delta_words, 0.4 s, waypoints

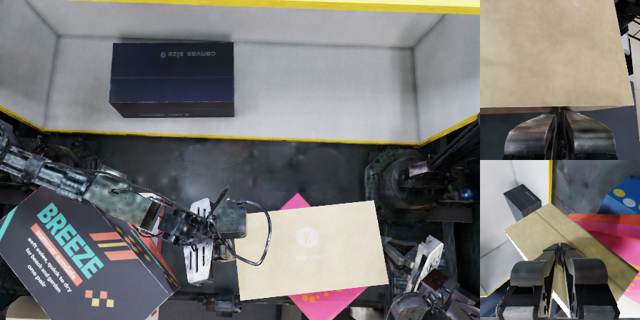R 285 741 -16, -62 56 55, 7 73 -68, 0. L -14 727 -40, 60 74 -30, 4 -41 -91, 0. Camera 989, 0 98 20, 100 0 0

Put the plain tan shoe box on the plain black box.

R left 41 up 25 away 29 tipnear 1 cw 6 tipleft 3 L left 17 up 22 away 78 cw 3 tipright 2
